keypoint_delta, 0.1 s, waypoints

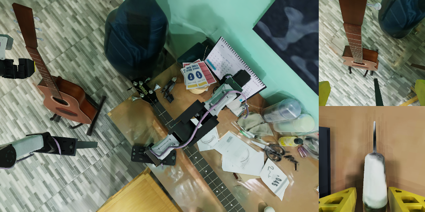R 296 1029 199, 20 98 -4, -67 11 -73, 35. L -493 747 274, 7 89 44, 99 -3 -11, 94. Camera 1044, 0 99 17, 100 0 0

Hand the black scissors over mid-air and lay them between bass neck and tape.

R499495497491504495497500501 L500500500
